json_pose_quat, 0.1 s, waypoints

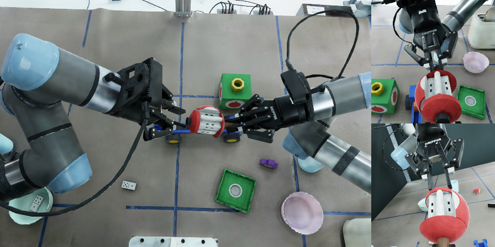R 396 -135 255, -19 93 -31, 96 10 -27, 16. L 394 -9 299, 2 -69 -72, -100 -3 -1, 32. Camera 195 -22 807, 35 0 -94, 2 -100 1
{"right": {"position": [0.396, -0.135, 0.255], "rotation": [0.502, -0.598, -0.546, -0.303], "gripper": 0.016}, "left": {"position": [0.394, -0.009, 0.299], "rotation": [0.257, 0.664, -0.648, 0.268], "gripper": 0.032}}

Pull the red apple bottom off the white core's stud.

{"right": {"rotation": [0.500, -0.601, -0.545, -0.302], "gripper": 0.000}, "left": {"position": [0.394, -0.013, 0.293], "gripper": 0.031}}
